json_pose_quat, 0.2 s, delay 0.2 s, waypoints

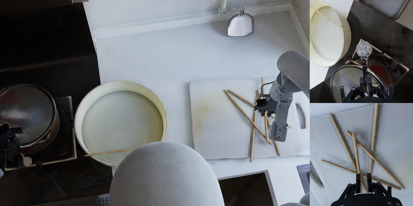R 382 -380 82, -1 0 -100, 25 97 0, 13. L 352 363 210, 8 -47 -88, -48 76 -45, 7. Camera -37 40 1196, 41 -6 -91, -15 -99 0
{"right": {"position": [0.382, -0.380, 0.082], "rotation": [0.004, -0.128, -0.992, -0.002], "gripper": 0.013}, "left": {"position": [0.352, 0.363, 0.210], "rotation": [0.024, 0.250, -0.936, 0.245], "gripper": 0.007}}

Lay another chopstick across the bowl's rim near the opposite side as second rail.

{"right": {"position": [0.382, -0.390, 0.079], "rotation": [0.011, -0.100, -0.995, -0.001], "gripper": 0.012}, "left": {"position": [0.352, 0.363, 0.209], "rotation": [0.020, 0.249, -0.937, 0.244], "gripper": 0.000}}
